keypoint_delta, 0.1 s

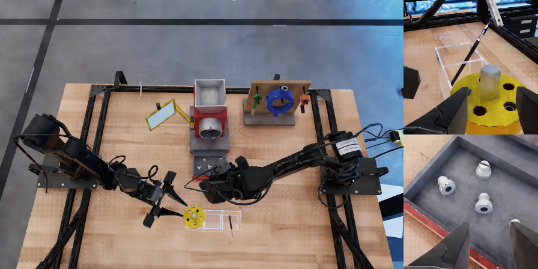R 50 967 311, -39 73 56, 82 0 57, 23. L -62 896 166, 90 21 -38, -39 1 -92, 29. Camera 1022, 0 91 43, 100 0 0

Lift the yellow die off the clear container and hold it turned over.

R500500500496500498504500503 L516503493498499495502500503
